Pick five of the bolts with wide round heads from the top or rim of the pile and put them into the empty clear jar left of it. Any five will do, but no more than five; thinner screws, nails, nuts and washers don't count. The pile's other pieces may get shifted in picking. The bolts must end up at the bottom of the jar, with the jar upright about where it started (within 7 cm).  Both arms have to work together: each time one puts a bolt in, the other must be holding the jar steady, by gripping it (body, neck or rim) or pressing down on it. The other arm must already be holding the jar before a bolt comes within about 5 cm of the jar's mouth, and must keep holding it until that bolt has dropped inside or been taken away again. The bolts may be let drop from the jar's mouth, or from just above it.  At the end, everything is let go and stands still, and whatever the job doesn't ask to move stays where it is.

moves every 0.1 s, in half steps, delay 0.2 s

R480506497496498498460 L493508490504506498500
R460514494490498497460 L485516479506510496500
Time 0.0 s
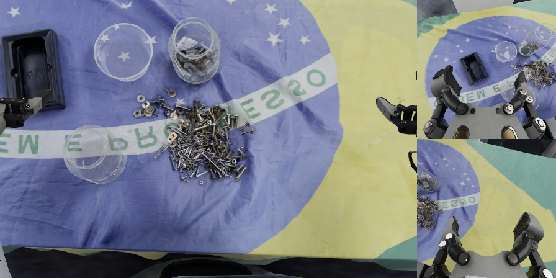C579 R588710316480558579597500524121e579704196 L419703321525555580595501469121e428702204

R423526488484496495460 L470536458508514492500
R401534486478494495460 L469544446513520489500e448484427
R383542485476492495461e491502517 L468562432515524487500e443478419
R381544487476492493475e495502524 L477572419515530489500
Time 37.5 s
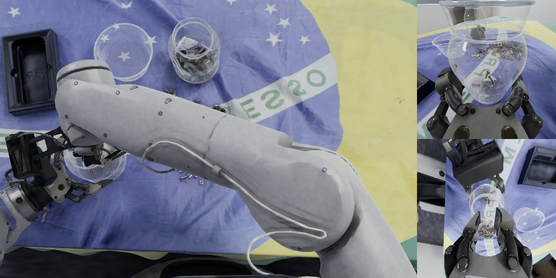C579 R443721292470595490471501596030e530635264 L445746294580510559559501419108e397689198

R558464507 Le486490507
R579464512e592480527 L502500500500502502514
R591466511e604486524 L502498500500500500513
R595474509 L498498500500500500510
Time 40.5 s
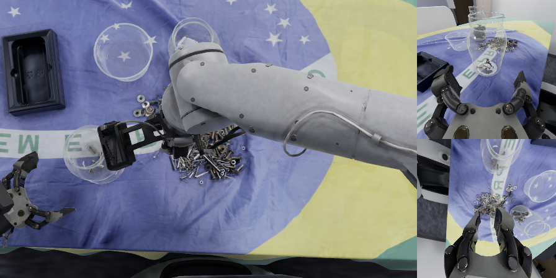C579 R480711293470595490472501596030e569629270 L428742281580510559559501419119e385678192

done
